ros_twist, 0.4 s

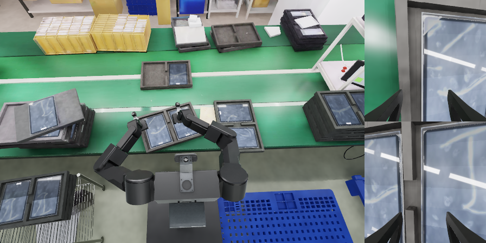R 516 28 98, 23 33 -92, 27 -93 -26, 54. L 474 267 87, 32 -17 -93, 27 -93 26, 54. Camera -159 34 1309, 48 -3 -88, -5 -100 1

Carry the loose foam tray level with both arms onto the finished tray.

right_twist: {linear: {x: -0.007, y: -0.119, z: 0.004}, angular: {x: -0.13, y: -0.18, z: -0.03}}
right_gripper: {position: 0.047}
left_twist: {linear: {x: 0.041, y: 0.031, z: 0.002}, angular: {x: 0.18, y: -0.01, z: 0.01}}
left_gripper: {position: 0.050}
